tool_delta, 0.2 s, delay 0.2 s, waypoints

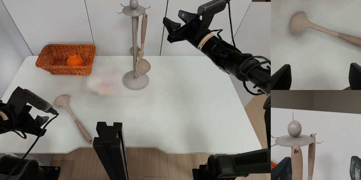R 129 300 550, -57 -11 81, 82 -2 58, 62. L -319 483 288, 9 78 62, 85 26 -45, 61. Camera 711, 0 78 63, 100 0 0

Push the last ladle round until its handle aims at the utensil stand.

R501516478486498497501 L515514538485488537499
